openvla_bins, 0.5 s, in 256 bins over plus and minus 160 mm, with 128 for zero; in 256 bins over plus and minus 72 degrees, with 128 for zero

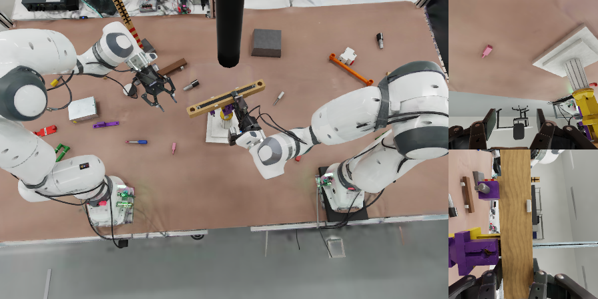R 40 -208 987, -40 -88 26, 0 -29 -96, 39. L -232 -186 1054, 52 76 39, 80 -59 10, 56. Camera 1164, 0 -29 -96

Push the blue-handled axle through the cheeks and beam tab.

128 128 128 128 128 128 0 75 175 159 150 135 180 170
